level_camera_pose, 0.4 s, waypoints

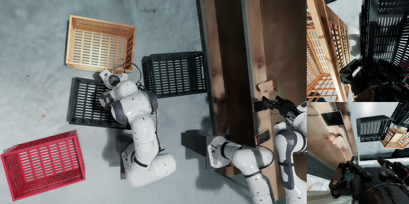R 969 979 -9, 0 88 48, -100 1 -3, 88. L 173 1669 89, 0 100 -1, -14 -1 -99, 22. Camera 1901, 30 95 -3, 95 -30 0
R742745248500588548400501497088 L543917272500600499486499401022

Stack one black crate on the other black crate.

L543914272500600500486500401000
